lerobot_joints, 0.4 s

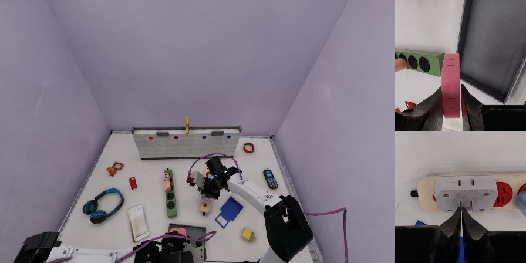R joints 30 100 69 -41 -21 -47, 295 -91 75, 8 47 -88, 98 -18 -1, 0. L joints -88 77 46 -30 -35 14, 118 39 109, 59 -36 -72, -79 -9 -60, 17. Camera -46 -24 880, 69 -1 -72, 1 -100 3
{"right_j1.pos": 30.0, "right_j2.pos": 99.7, "right_j3.pos": 68.6, "right_j4.pos": -40.7, "right_j5.pos": -21.2, "right_j6.pos": -47.2, "right_grip.pos": 0, "left_j1.pos": -87.6, "left_j2.pos": 77.5, "left_j3.pos": 45.6, "left_j4.pos": -30.4, "left_j5.pos": -35.3, "left_j6.pos": 14.3, "left_grip.pos": 20}

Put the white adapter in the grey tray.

{"right_j1.pos": 30.6, "right_j2.pos": 99.2, "right_j3.pos": 69.4, "right_j4.pos": -38.3, "right_j5.pos": -21.0, "right_j6.pos": -47.4, "right_grip.pos": 0, "left_j1.pos": -90.1, "left_j2.pos": 83.4, "left_j3.pos": 39.1, "left_j4.pos": -19.9, "left_j5.pos": -38.6, "left_j6.pos": 20.3, "left_grip.pos": 0}
